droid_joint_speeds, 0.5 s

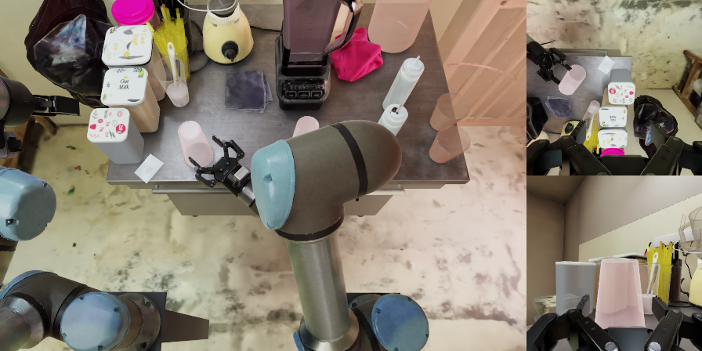R joints 110 -53 130 -88 61 6, 467 146 89, 64 75 17, 76 -65 0, 88. L joints 73 -127 113 -104 -83 -15, 372 368 424, 47 0 -88, -1 100 -1, 88. Camera -21 -42 1016, 40 1 -92, 0 -100 -1

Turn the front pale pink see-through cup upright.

[0.07, 0.06, -0.16, 0.11, 0.07, -0.02, 0.02, 0.00, 0.00, 0.00, 0.00, 0.00, 0.00, 0.00]
